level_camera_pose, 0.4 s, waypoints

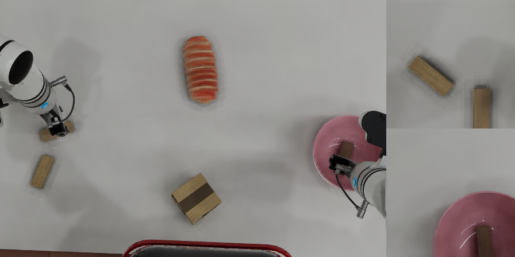R 287 961 179, 7 94 33, 95 4 -32, 36. L -260 990 273, 0 100 0, -34 0 94, 36. Camera 1061, 0 97 25, 100 0 0
R572740295507594533595504468036 L435748318500600500466500594036

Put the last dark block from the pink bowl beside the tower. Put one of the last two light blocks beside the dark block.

R573741294508594533595503468037 L435748318500600500466500594037
